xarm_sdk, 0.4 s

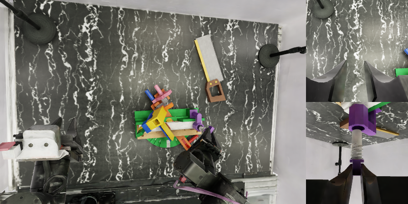R 318 -113 175, 41 -30 -86, 59 81 0, 11. L 383 304 300, 86 0 -50, 0 -100 0, 27. Camera 458 179 723, -6 -18 -98, 2 -98 18
right.set_servo_cartesian([317.7, -113.4, 175.4, 180.0, 30.2, 143.8])
right.set_gripper_position(100)
left.set_servo_cartesian([382.5, 303.8, 299.9, -179.8, -59.8, 0.0])
left.set_gripper_position(253)

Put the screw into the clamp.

right.set_servo_cartesian([318.6, -112.5, 173.1, 179.2, 30.2, 143.0])
right.set_gripper_position(0)
left.set_servo_cartesian([382.5, 303.8, 299.8, -179.8, -59.8, 0.0])
left.set_gripper_position(264)
